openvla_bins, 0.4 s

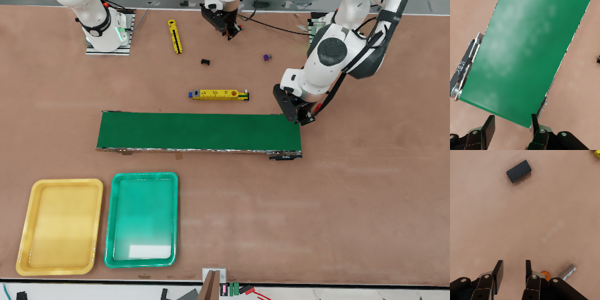R 9 -505 1181, -2 29 96, -70 -69 19, 32. L 250 -123 965, -2 32 95, -40 -87 28, 49. Camera 1036, 1 -32 -95

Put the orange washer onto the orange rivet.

125 99 140 128 120 105 91 128 128 128 128 128 128 142
